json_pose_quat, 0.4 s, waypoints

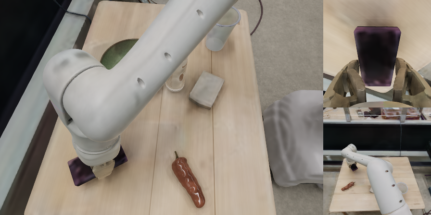R 773 234 59, 23 14 -96, -54 84 0, 62. Camera 614 338 554, 3 -46 -89, -100 -7 0
{"arm": {"position": [0.773, 0.234, 0.059], "rotation": [0.130, -0.281, 0.950, 0.037], "gripper": 0.062}}

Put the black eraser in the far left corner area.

{"arm": {"position": [0.780, 0.238, 0.023], "rotation": [0.128, -0.281, 0.950, 0.036], "gripper": 0.028}}
